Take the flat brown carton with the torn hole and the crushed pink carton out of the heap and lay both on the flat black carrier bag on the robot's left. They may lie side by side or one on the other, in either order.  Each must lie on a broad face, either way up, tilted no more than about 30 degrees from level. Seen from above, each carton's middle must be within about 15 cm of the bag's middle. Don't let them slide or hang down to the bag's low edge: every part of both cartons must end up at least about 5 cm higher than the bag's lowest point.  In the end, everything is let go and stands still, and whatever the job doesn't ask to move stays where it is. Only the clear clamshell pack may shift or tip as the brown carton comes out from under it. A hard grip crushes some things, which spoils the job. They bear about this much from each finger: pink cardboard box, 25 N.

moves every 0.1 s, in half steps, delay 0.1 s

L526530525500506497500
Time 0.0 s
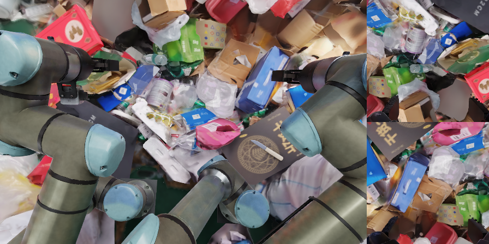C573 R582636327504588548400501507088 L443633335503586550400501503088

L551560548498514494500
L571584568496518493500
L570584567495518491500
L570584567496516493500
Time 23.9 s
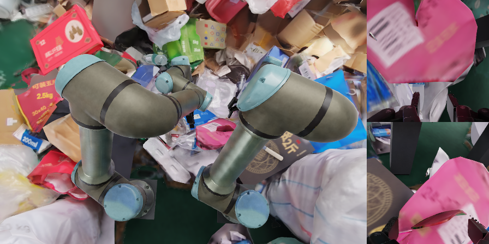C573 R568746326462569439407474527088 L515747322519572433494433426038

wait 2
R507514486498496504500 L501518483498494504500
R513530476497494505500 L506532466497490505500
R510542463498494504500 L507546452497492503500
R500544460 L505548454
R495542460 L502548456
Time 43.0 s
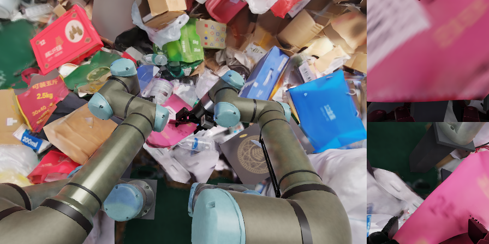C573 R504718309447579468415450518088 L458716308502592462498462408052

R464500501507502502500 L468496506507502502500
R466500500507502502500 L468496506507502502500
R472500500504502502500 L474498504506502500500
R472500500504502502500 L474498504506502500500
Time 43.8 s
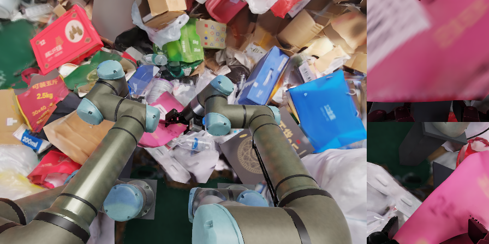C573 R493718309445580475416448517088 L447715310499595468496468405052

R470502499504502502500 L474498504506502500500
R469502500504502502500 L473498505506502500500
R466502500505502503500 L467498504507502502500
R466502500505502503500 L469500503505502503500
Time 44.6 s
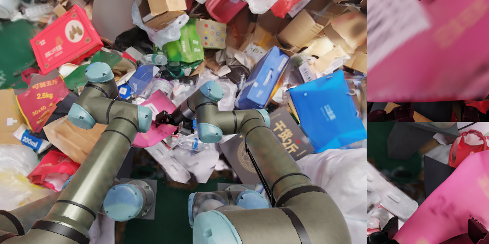C573 R482719309443580481418445516088 L437715311496596474494474404052

R465502499505502503500 L469500503506502500500
R473502499 L477500501
R473500499504502502500 L477500501504502502500
R470500502504502502500 L474500501506502500500
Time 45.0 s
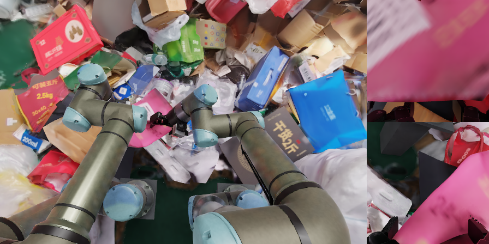C573 R477719309442580484419444516088 L431715312495597477493477403052

R464502501505502503500 L467500502506504500500
R465502499505502503500 L467500502506502500500
R473502499 L477500501
R473500499504502502500 L477500501504502502500
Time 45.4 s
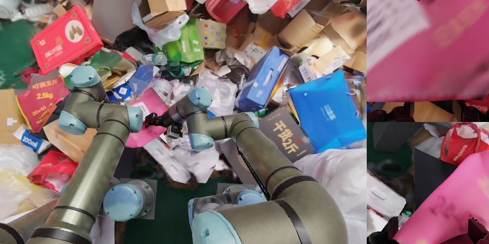C573 R471720309441580488420442515088 L426715313494598481492480402052

R472502500504502502500 L476500502
R464502501505502503500 L469500500506502500500
R464502501505502503500 L469500500506502500500
R466502500 L469500500507502502500
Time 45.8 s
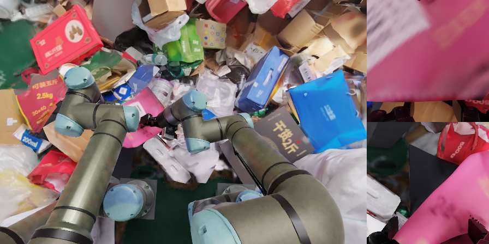C573 R466720309440579491420441515088 L421715313493598483491483402052

R465502499504502502500 L470502502
R466502500504502502500 L469502500504502502500
R464502501507504502500 L469500500506504500500
R466502500507502502500 L469500500506504500500
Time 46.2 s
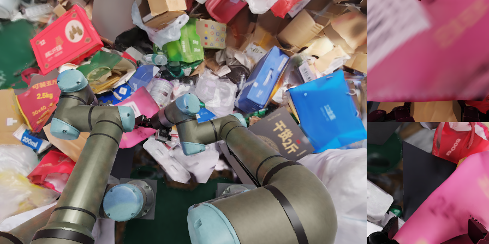C573 R460721309439579494421440514088 L415715314491599487489486402052

R466504500507502502500 L470502499506502500500
R466502500 L470502499
R466502503504502502500 L469502500504502502500
R466502503505502503500 L469502500504502502500
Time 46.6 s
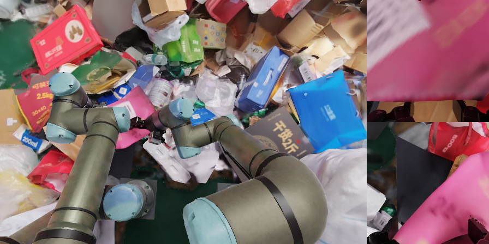C573 R454722309438579497422439513088 L409715314491599490488489401052

R466502503505502503500 L469502500506502500500
R467502502505502503500 L472502498504502502500
R467502502506502500500 L472502498
R466504500506502500500 L470502499504502502500
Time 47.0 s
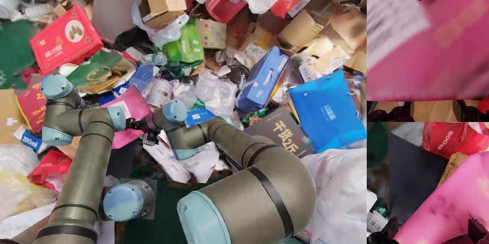C573 R448722309437578500423437513088 L404715314489599493487492401052

R464502501506502500500 L469504497
R466502500505502503500 L469502500506502500500
R467502502505502503500 L472504498503502500500
R467502502505502503500 L472502500506504500500
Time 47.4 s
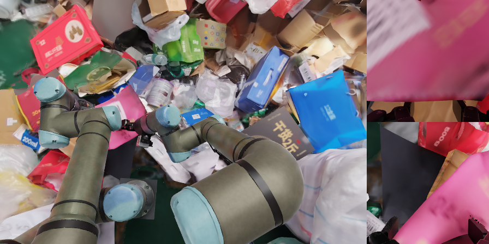C573 R442723309437577504424437512088 L398715314488599496486494401052

R467502502 L472504498
R464502501506502500500 L470502499504502502500
R464504501506502500500 L471504496504502502500
R467502502507502502500 L472502498
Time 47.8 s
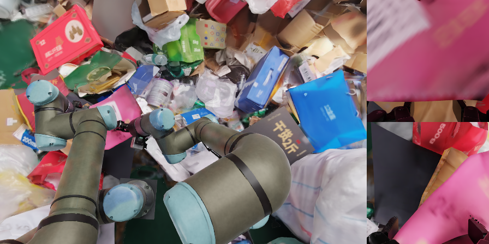C573 R437724308436577507424436511088 L392715315487599499484497401052

R469502500505502503500 L473506496503502500500
R467502502 L472504498503502500500
R464504501504502502500 L470504499506502500500
R464504501504502502500 L472504498
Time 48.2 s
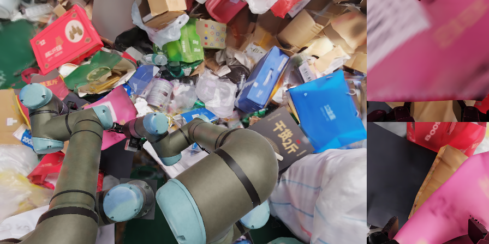C573 R431725308435576510425435510088 L387716315486599502483500402052

R469504500505502503500 L475504498503502500500
R469502500505502503500 L475504498503502500500
R467502502507502502500 L473504499506502500500
R464502501506502500500 L472504498
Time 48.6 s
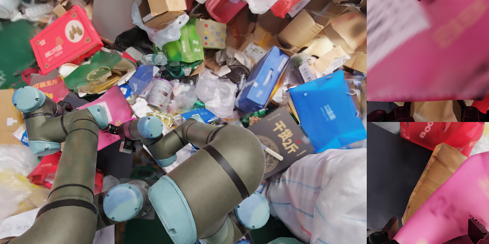C573 R426726308435575513426433509088 L382716315485599505481502402052

R464504501504502502500 L472504498504502502500
R467502502504502502500 L475504498
R467502502 L473504496503502500500
R466502500505502503500 L472504495503502500500
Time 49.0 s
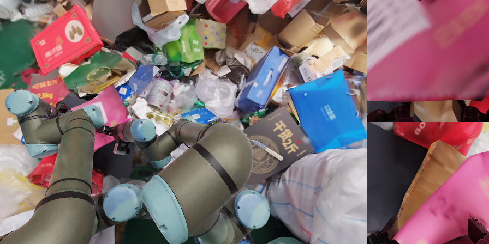C573 R420727308435574515426433509088 L376716315484598508480505402052

R466502500505502503500 L471504496504504499500
R466502500507502502500 L472504498506502500500
R467502502 L475504498
R467504502504502502500 L476504497503502500500
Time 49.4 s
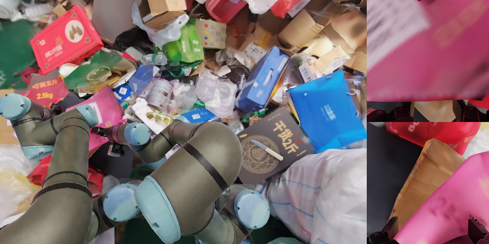C573 R414728307434573518427432508088 L371717315484598511479508403052

R467502502505502503500 L476506497503504500500
R466502500505502503500 L472506498
R464502501507502502500 L472506498504502502500
R467502502 L473504496
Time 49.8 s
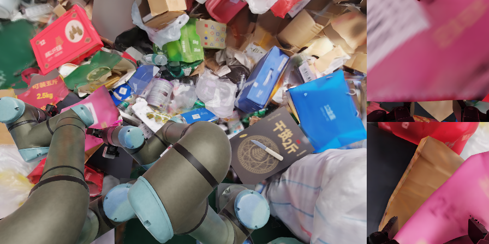C573 R409729307434572521428431507088 L365717315483598514477509403052

R467502502505502503500 L475504495504502499500
R467502502 L475506495504502499500
R463502500505502503500 L472506498
R464502501507502502500 L472506498504502502500
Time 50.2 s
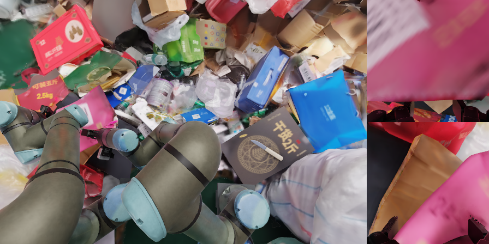C573 R403730307433571523428430506088 L360718314483597517476512404052

R469500500507502502500 L476506497
R469502500 L476506497503502500500
R469502500504502502500 L476506497503502500500
R464506501 L472508498
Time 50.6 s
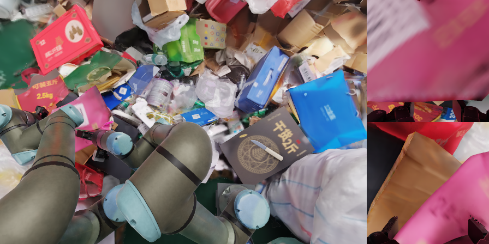C573 R398731306433570526429430505088 L355718315482596519475514404052

R466504500505502503500 L473508496504502499500
R464506501505502503500 L473510496
R467508502505502503500 L473512496503502500500
R466510503 L475514498503502500500
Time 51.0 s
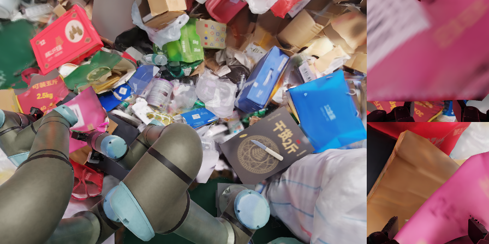C573 R392733306433568529430429504088 L349719314481596522474517405052

R467508502504502502500 L475514498
R471514503 L479518497
R477518504 L483524499502502499500
R480520504 L486526499
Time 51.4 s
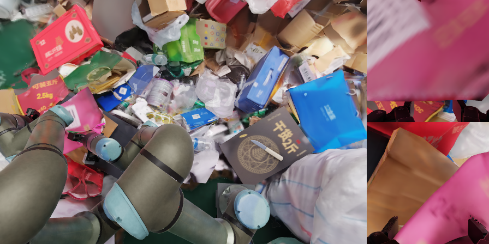C573 R387735306433567531430429503088 L344721315481595524473518405052

R481516503 L489524499
R483514504504500502500 L490520498
R488506505 L496514498
R490506503 L496514498
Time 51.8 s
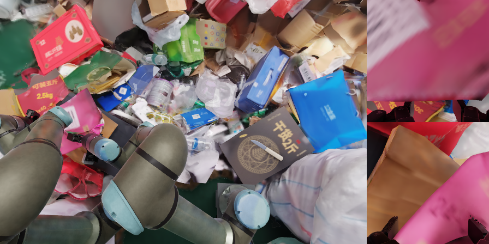C573 R384739307433567531430429503088 L342725315481595524472519406052

R491508502 L499516498
R490510503 L496518498
R490510503 L497516497
R491508505 L497516497
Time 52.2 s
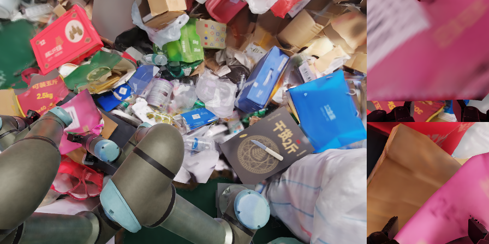C573 R383741307433567532430429502088 L341727315481595525472519406052

R491508502 L499514498
R493504504 L499514498
R493502504 L500512497
R493502504 L500512497
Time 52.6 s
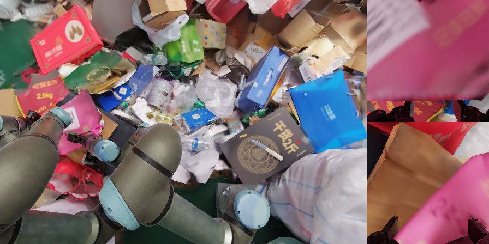C573 R382743307433567532430429502088 L340729315481595524472519406052

R494502502 L500510497
R494502502 L500510497
R494502502 L500510497
R493502504 L500510497
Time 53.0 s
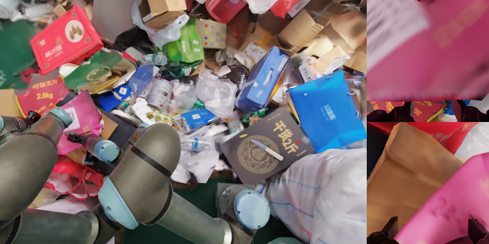C573 R382744307433567532430429502088 L339730316481595524472519406052

R494502502 L500510497
R494500502 L500508497
R494500502 L502508496
R493500504 L502508496
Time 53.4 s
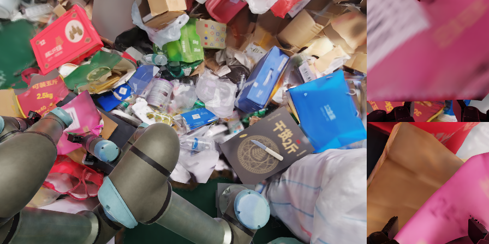C573 R381745307433567532430429502088 L339731316481595525472519406052

R493502504 L502510496
R494502502 L502510496
R495502504 L502510496
R495502504 L502510496
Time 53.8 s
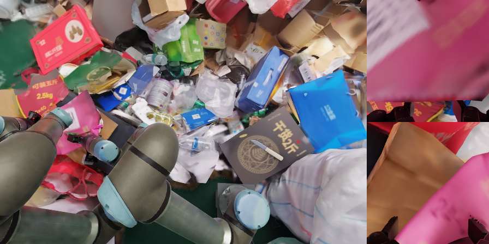C573 R381746307433567532430428502088 L339732316481595525472519406052

R495502504 L502510496
R497502503 L502508496
L503506497
L503504497
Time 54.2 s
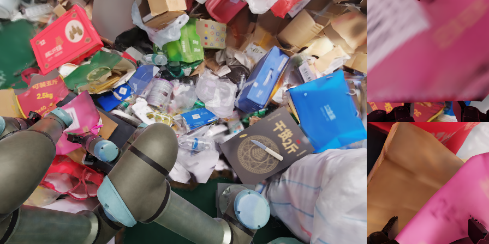C573 R380746307432566532430428502088 L338733316481595525472519406052

L505504496
L503504495
L503504495
L503504495
L505504496
L505504496
L505504496
L503504495
L502504496
L502502496
R501500502 L500502497
R504502502 L495500497
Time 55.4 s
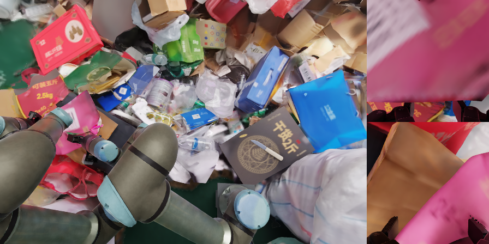C573 R380746307432566532430428502088 L338733316481595525472519406052

R507504502 L490496498
R511504501 L486492499
R513504500 L486490499
R519498497 L487482498
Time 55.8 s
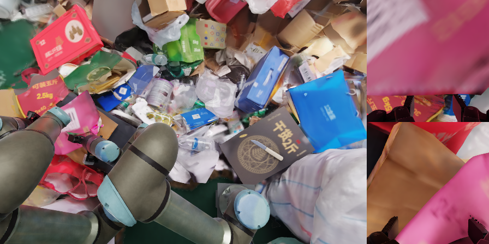C573 R381747307432566532431428502088 L337732316482595524472519406052

R521492498 L489476496
R530476495 L492456494
R535464492 L495446491
R539442488 L501426486
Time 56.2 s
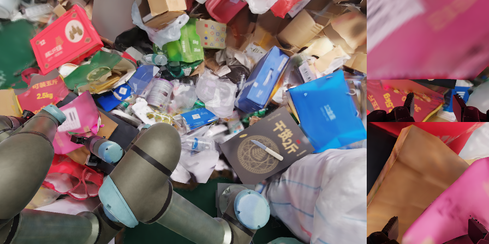C573 R386745306432566532430428502088 L335727316482595524472519406052

R540432485 L506416485
R541424484 L509406482
R541424484 L509408482
R535428486 L509416482
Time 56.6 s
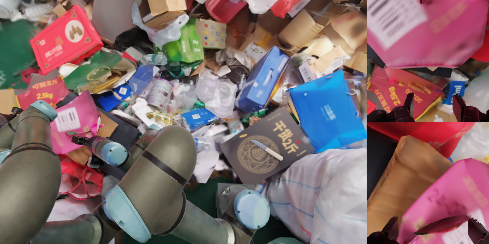C573 R393732303432566532431428502088 L337712313482595524472519406052

R531434487 L508422485
R518460493 L505452490
R509482498 L500478494
hold
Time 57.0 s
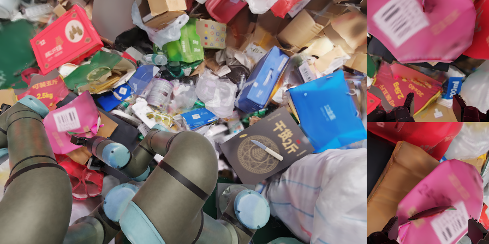C573 R398722300432566532431428502088 L338700311482595524472519406052

hold
hold
hold
hold
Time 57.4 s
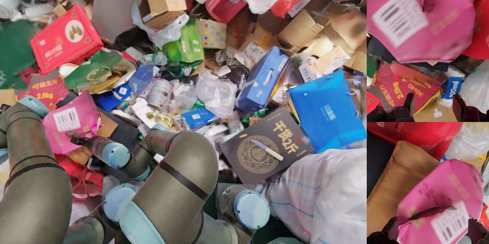C573 R398722300432566532431428502088 L338700311482595524472519406052

hold
hold
hold
hold
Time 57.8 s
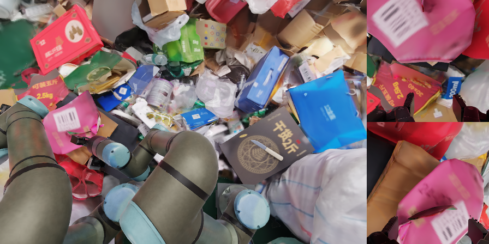C573 R398722300432566532431428502088 L338700311482595524472519406052

hold
hold
hold
hold
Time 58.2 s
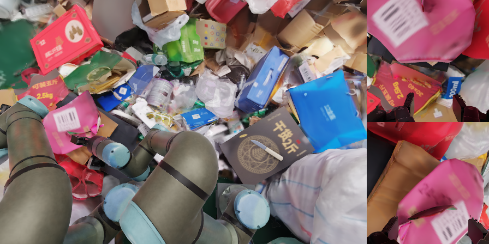C573 R398722300432566532431428502088 L338700311482595524472519406052

hold
hold
hold
hold
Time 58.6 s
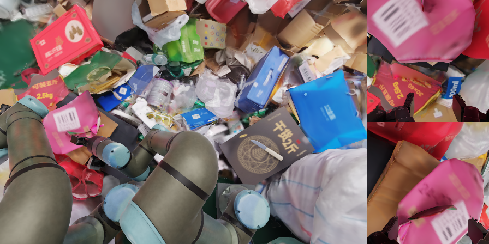C573 R398722300432566532431428502088 L338700311482595524472519406052

done
